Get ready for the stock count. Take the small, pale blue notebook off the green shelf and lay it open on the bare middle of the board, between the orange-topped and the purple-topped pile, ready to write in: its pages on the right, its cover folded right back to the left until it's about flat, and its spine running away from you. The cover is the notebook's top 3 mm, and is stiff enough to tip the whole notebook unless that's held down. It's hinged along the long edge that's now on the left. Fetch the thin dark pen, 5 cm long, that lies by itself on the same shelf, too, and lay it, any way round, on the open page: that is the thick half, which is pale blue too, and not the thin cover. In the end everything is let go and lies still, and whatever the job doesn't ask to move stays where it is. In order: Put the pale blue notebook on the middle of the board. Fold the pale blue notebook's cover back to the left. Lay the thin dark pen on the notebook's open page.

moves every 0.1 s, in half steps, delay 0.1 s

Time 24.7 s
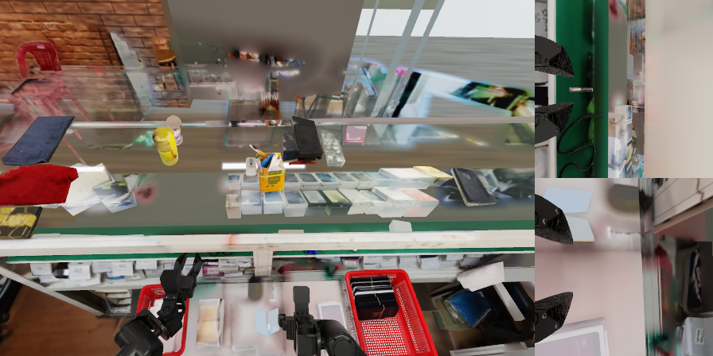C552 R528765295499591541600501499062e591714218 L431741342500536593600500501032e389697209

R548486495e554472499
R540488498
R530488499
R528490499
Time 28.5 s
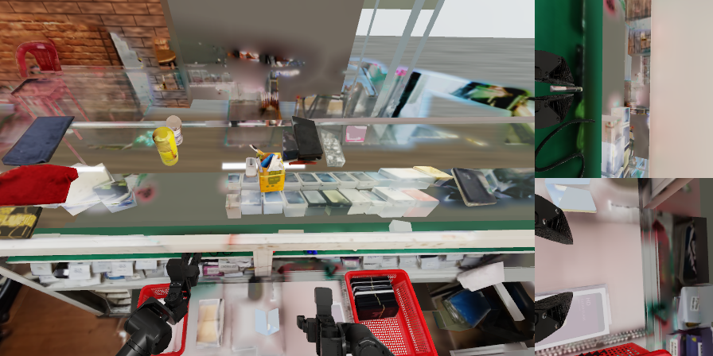C552 R542760293500591541600500498062e609703218 L431745353499534594600500502010e395703216

L500506498498500500495
L500506498498500500495
L500506498498500500495
L500502498498500500504
L500498498
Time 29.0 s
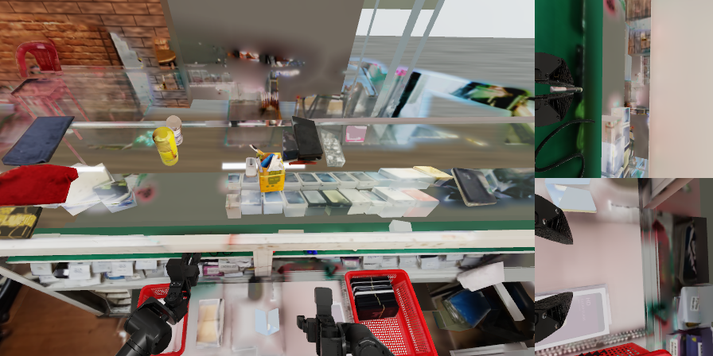C552 R542760293500591541600500498062e609703218 L431745353499535594600500502007e395703216

L501486492
L501474488
L499476494
L496480504
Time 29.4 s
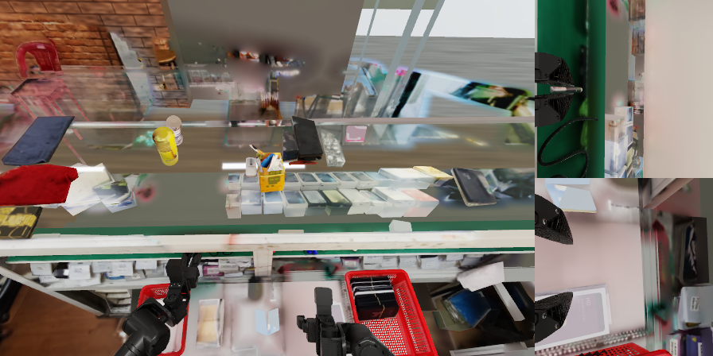C552 R542760293500591541600500498062e609703218 L431744351499537593600500501007e393702216

L497488506
L497488506
L498488504
L499488506
L498488504
L498492504
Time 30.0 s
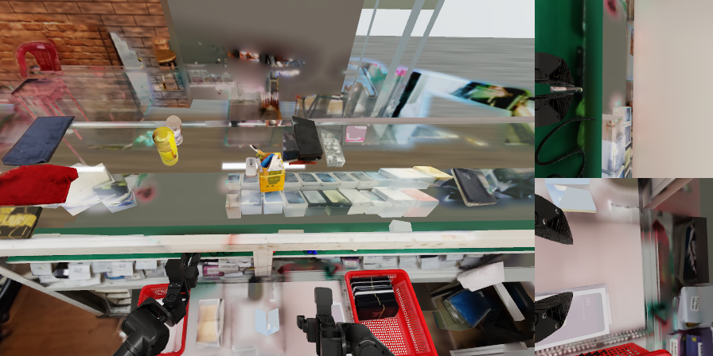C552 R542760293500591541600500498062e609703218 L431743351499536593600500502007e393701216

L500496502
hold
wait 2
L509498471
L516498442
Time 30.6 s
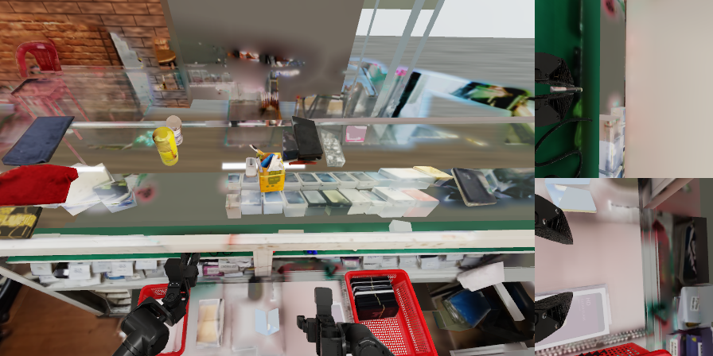C552 R542760293500591541600500498062e609703218 L431742351498535594600500502007e393701215

L521502426
L513502446
L515502446500502500500
L518500438
